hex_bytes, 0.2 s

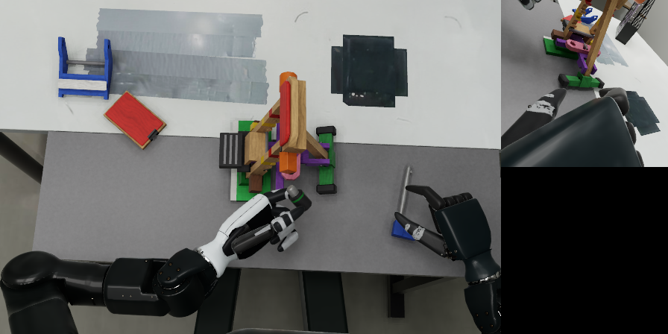R 254 1016 221, -79 35 51, 32 -47 82, 39, tips -10 64 197, -4 120 196, -15 81 136, -37 91 130, -58 103 126. L 81 933 197, 76 -56 33, 21 69 69, 21, tips 18 62 194, 27 137 187, 33 95 136, 54 101 128, 77 112 122. Camera 1140, 0 96 26, 100 0 0

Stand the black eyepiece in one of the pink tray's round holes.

80080080080080080084680080080080080080080080080080080080080080080080B86484F78159F568FFF800800800800800800800800800800800800800800800
